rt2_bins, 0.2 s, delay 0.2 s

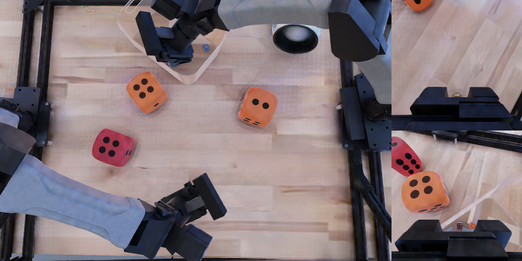R 164 62 24, -19 58 -79, 96 28 -2, 24. L -219 47 16, 20 -35 -91, -89 -46 -2, 11. Camera -118 1 695, 12 1 -99, -3 -100 -1

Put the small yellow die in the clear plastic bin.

0 128 125 148 128 128 128 170 151 136 146 125 128 133 233
